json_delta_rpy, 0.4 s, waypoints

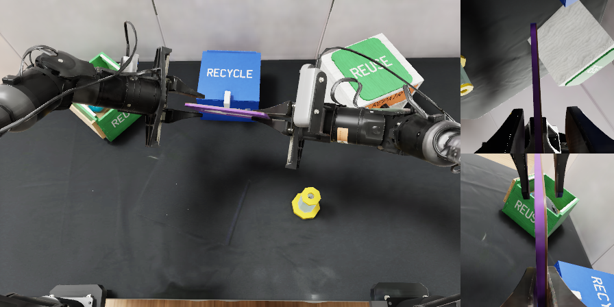R 325 -41 208, 31 91 -28, 87 -15 48, 4. L 345 74 217, 19 -79 -58, 86 -15 49, 26. Camera -1 -5 718, 44 3 -90, 0 -100 -3

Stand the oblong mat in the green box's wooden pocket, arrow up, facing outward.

{"right": {"position": {"x": -0.1, "y": 0.1, "z": 0.2}, "grip": 0.00}, "left": {"position": {"x": -0.5, "y": -6.7, "z": -9.0}, "rotation": {"roll": 0.2, "pitch": 0.1, "yaw": -0.2}, "grip": 0.25}}
